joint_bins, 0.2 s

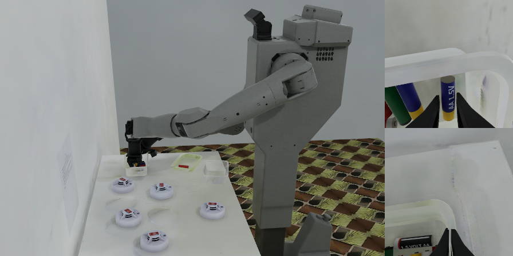R joints -13 -22 25 96 -58 -40 -45, 667 -177 48, 74 -3 -68, -13 -99 -9, 2. L joints 68 9 -92 -57 -32 -42 77, 657 -48 16, 1 17 -99, 9 98 17, 18. Torso joints -170. Base. Camera 575 1752 884, -10 -93 -34, -99 10 0

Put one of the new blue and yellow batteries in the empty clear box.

128 128 128 128 128 128 128 0 128 128 128 128 128 128 127 18 128 128 128 128
